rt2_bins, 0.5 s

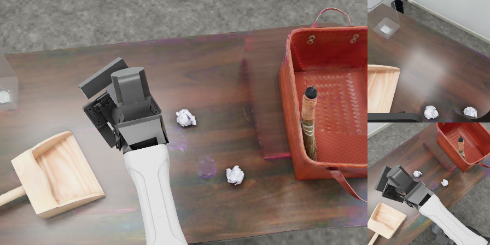R 333 -33 196, 68 13 -72, 24 -97 6, 73. Camera -55 8 1050, 36 -16 -92, -41 -91 0

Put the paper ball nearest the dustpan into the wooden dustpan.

0 124 110 86 125 148 184 2
